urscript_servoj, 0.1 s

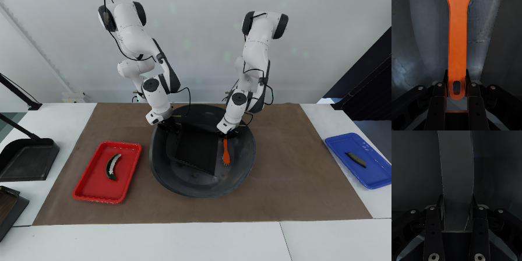R joints 29 3 -3 -128 12 136 32, 488 -137 97, 4 18 -98, -22 -96 -19, 40. L joints -44 9 15 -130 -3 140 -19, 488 185 21, 1 -1 -100, -8 -100 1, 24. Camera 977 -40 803, -58 4 -81, 3 100 3
servoj([0.5056, 0.0508, -0.0605, -2.2284, 0.2127, 2.3762, 0.5506]) # right
rq_move(139) # right
servoj([-0.7760, 0.1525, 0.2597, -2.2633, -0.0551, 2.4460, -0.3395]) # left
rq_move(185) # left

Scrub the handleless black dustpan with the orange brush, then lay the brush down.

servoj([0.5062, 0.0556, -0.0599, -2.2329, 0.2133, 2.3830, 0.5494]) # right
rq_move(255) # right
servoj([-0.7743, 0.1529, 0.2610, -2.2539, -0.0533, 2.4382, -0.3360]) # left
rq_move(255) # left
